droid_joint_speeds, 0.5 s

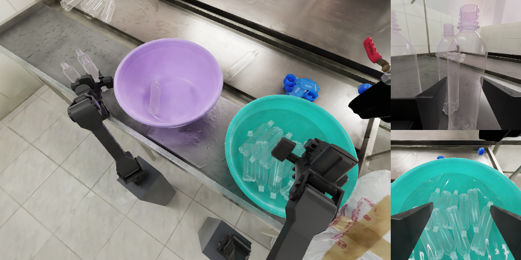R joints -1 71 74 -43 -1 -1, 358 -232 290, 77 0 -64, 0 -100 0, 86. L joints 70 124 51 74 21 -2, 237 704 121, 65 76 1, 76 -65 2, 48. Camera 21 -53 840, 34 23 -91, 59 -81 1

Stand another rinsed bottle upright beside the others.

[0.00, 0.00, 0.00, 0.00, 0.00, 0.00, 0.00, 0.00, 0.02, 0.00, 0.03, -0.01, 0.00, 0.18]
